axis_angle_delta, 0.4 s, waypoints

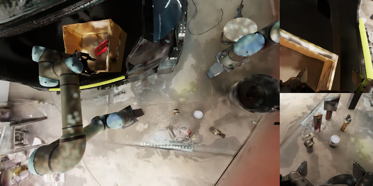R -449 -419 499, 12 58 -81, 99 -7 10, 87. L 383 382 767, -15 -37 -92, -95 31 3, 87. Camera -86 63 1444, 21 19 -96, -47 -84 -27

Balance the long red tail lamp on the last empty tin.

right position: 0.0 0.0 0.0; gripper: 8.8
left position: 18.2 -5.8 -9.4; rotation: -0.11 -0.06 0.99 9.3; gripper: 8.8
